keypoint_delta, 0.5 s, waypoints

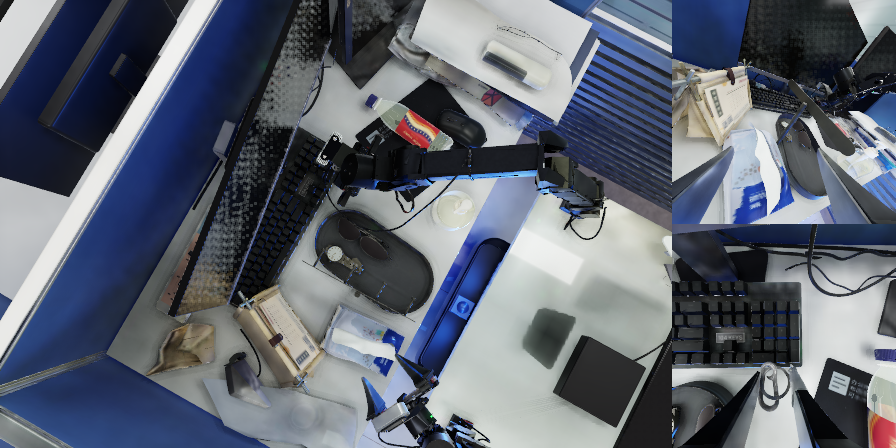R 28 1165 239, -47 84 28, 49 -1 87, 32. L 104 1096 -193, -61 12 79, 68 -43 59, 88. Camera 1252, 1 100 10, 100 -1 0

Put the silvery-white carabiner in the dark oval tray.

R602497381515504455466506406
